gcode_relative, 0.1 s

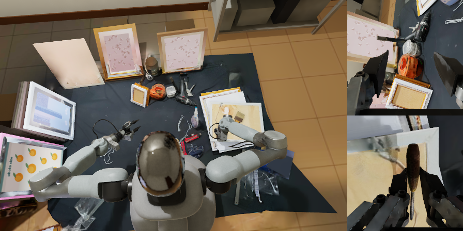R 314 -387 115, 0 1 -100, 25 97 1, 15. L 390 191 332, 57 -73 -37, -57 -3 -82, 55. Camera -5 -39 1605, 32 -1 -95, -8 -100 -2

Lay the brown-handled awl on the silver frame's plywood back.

T1 G91 G1 X2.4 Y-14.7 Z-1.1 A0.0 B0.0 C0.0 S0.0
T2 G91 G1 X0.0 Y0.0 Z0.0 A0.0 B0.0 C0.0 S55.5
